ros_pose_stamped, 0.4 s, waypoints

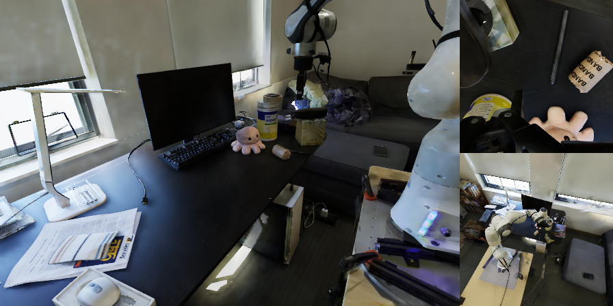R 448 -405 263, 1 -1 -100, -20 98 -1, 77. Camera 154 625 504, 50 -75 -44, -85 -53 -5
pose: {position: {x: 0.4483, y: -0.4053, z: 0.2628}, orientation: {x: -0.103, y: 0.995, z: -0.003, w: 0.004}}
gripper: {position: 0.0767}

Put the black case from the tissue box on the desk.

pose: {position: {x: 0.4084, y: -0.5751, z: 0.2462}, orientation: {x: -0.338, y: 0.941, z: 0.001, w: 0.001}}
gripper: {position: 0.0868}
